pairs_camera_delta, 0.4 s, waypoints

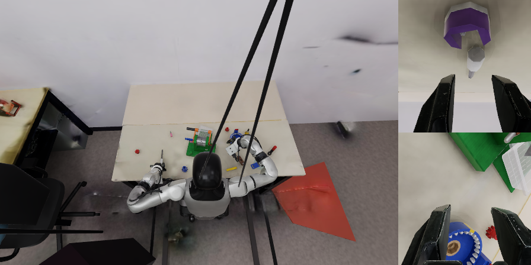R 186 81 1091, -41 22 88, -55 -83 -5, 36. L -245 199 1128, -2 -20 98, -100 4 -1, 31. Camera 1119, -1 -49 -87

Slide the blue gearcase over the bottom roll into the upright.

R: position x=+49 y=+3 z=+11 rotation rx=+10.8 ry=+7.6 rz=-24.2 grip=-1 | L: position x=+0 y=+0 z=+0 rotation rx=+0.0 ry=+0.0 rz=-0.1 grip=-1
